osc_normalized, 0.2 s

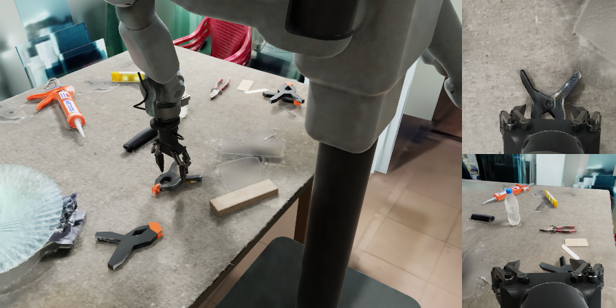R 295 -452 225, 76 30 -58, 36 -93 -2, 89. L 421 151 27, 0 0 -100, -100 3 0, 82. Camera -266 825 772, 48 -66 -58, -81 -58 0

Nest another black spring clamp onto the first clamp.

[0.000, 0.000, 0.000, 0.000, 0.000, 0.000, -1.00, 0.004, -0.001, -0.001, 0.000, 0.000, 0.000, -0.95]
